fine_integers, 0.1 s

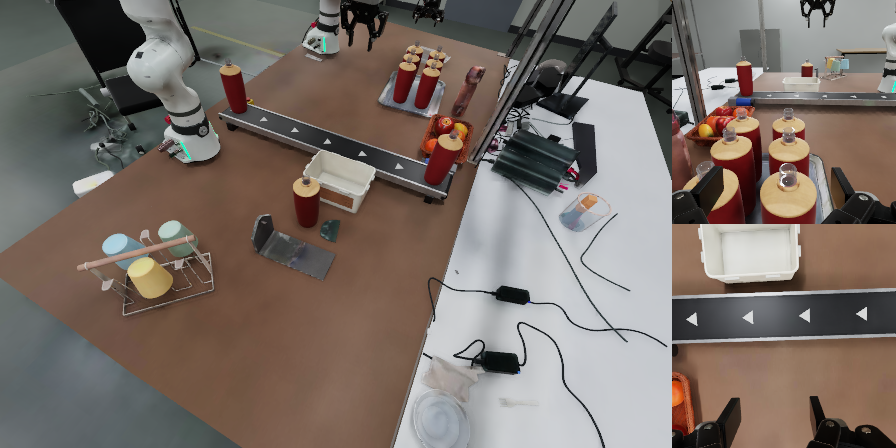R 488 -212 401, 0 0 -100, -100 -3 0, 60. L 530 537 265, 12 -96 -26, -99 -12 -1, 88. Camera 835 -1113 772, -22 55 -81, 89 45 6
48847,-21211,40055,22552,-21871,17,6022,52971,53742,26461,14958,-13358,11651,8840

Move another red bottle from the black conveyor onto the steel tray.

48845,-21207,40055,22546,-21866,36,5962,52292,54162,26487,14787,-13395,11342,8839
